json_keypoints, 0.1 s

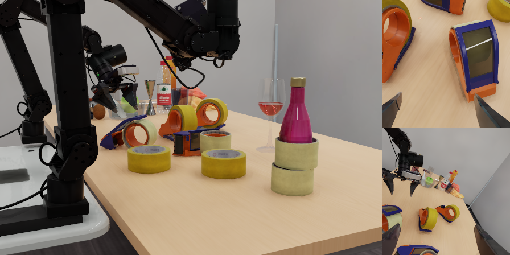R 339 -110 296, 14 99 1, 87 -12 48, 87. L 261 232 108, 33 -57 -75, -86 -51 1, 85. Camera -103 -1048 288, 41 89 -18, 91 -42 0
{"right": {"points": [322.9, -228.7, 295.2, 292.8, -103.3, 270.5, 385.8, -116.4, 321.5]}, "left": {"points": [222.0, 300.7, 198.2, 215.6, 205.7, 108.1, 306.5, 259.0, 107.1]}}

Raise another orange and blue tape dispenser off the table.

{"right": {"points": [322.6, -228.6, 295.1, 292.3, -103.1, 270.2, 385.8, -116.4, 321.8]}, "left": {"points": [186.4, 284.6, 192.5, 189.7, 190.8, 101.0, 273.7, 255.1, 99.3]}}
